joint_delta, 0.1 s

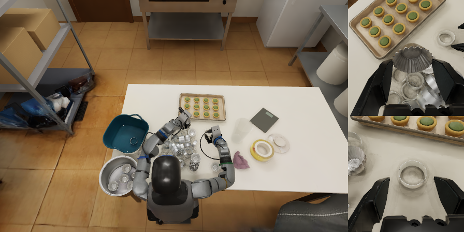R joints -29 -51 4 11 47 44 17, 384 -258 41, 79 23 -57, 25 -97 -3, 62. L joints -104 10 -56 50 -64 59 -4, 412 -101 158, 58 -50 -65, -74 -66 -15, 51. Camera -193 -20 1123, 56 -1 -83, -3 -100 -1

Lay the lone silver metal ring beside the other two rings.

R453507523534483504502501 L500500500500500500500495
